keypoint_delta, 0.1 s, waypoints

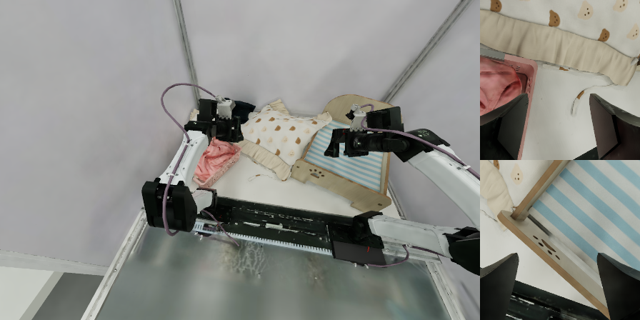R 388 492 429, -17 71 69, 98 9 16, 84. L -22 502 526, 55 53 64, 83 -29 -48, 65. Camera 734, 0 79 62, 100 0 0

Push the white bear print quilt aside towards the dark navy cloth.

R488495570496540431475512495 L458498565483539469518516472
